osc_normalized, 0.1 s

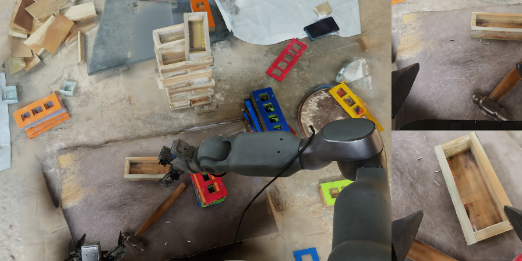R 472 2 95, 26 52 -81, 85 -53 -6, 89. L 301 204 188, 80 -14 -59, -17 -99 -1, 101. Camera 105 -19 1161, 41 -11 -91, -26 -96 0

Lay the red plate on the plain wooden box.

[-0.020, -0.066, 0.003, -0.032, 0.042, -0.093, -0.76, 0.000, 0.000, 0.000, 0.000, 0.000, 0.000, -1.00]
